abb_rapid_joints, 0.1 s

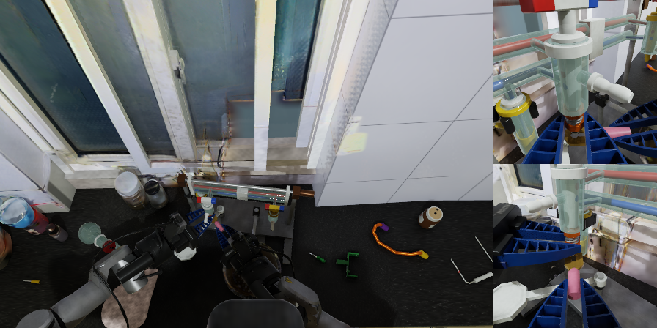R joints -16 -26 48 -116 19 33 -50, 413 64 159, 77 58 -26, 60 -80 0, 13. L joints -27 65 -51 -99 22 -19 59, 453 102 182, 60 -79 -14, -80 -60 0, 19. Camera 45 -24 1316, 45 1 -89, -1 -100 -2
T_ROB_R: MoveAbsJ [-15.5,-26.2,48.3,-116.3,18.6,33.4,-49.9], vmax, fine, tool0;
T_ROB_R: g_MoveTo 12.7;
T_ROB_L: MoveAbsJ [-26.9,64.9,-51.3,-99.1,22.0,-18.9,59.1], vmax, fine, tool0;
T_ROB_L: g_MoveTo 18.9;

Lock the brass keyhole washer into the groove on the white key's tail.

T_ROB_R: MoveAbsJ [-15.9,-26.6,48.4,-117.4,18.1,34.4,-50.2], vmax, fine, tool0;
T_ROB_R: g_MoveTo 0.0;
T_ROB_L: g_MoveTo 0.0;
